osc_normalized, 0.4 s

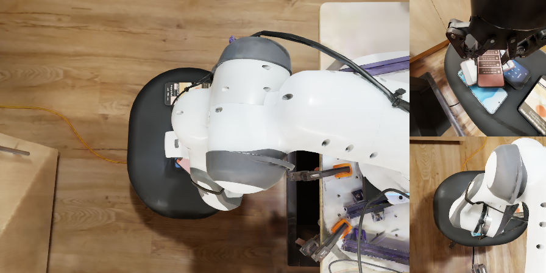R 399 -52 -428, 0 0 -100, 75 -67 0, 70. Camera 382 62 856, 0 -12 -99, -100 0 0

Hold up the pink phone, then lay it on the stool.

[0.031, 0.088, 0.606, -0.004, 0.000, -0.152, 0.31]
